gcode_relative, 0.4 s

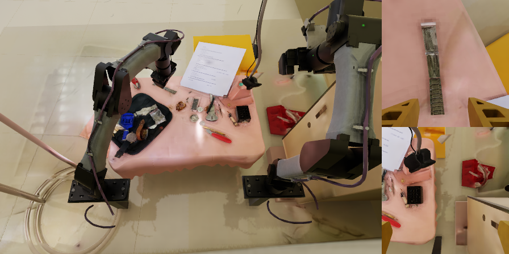R 276 -354 319, 46 0 -89, 1 -100 1, 93. L 460 86 56, 19 6 -98, 85 -51 13, 39. Camera -187 -27 835, 47 1 -88, -2 -100 -2

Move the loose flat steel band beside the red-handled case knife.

T2 G91 G1 X-0.5 Y2.6 Z-5.3 A0.2 B0.6 C0.7 S38.3
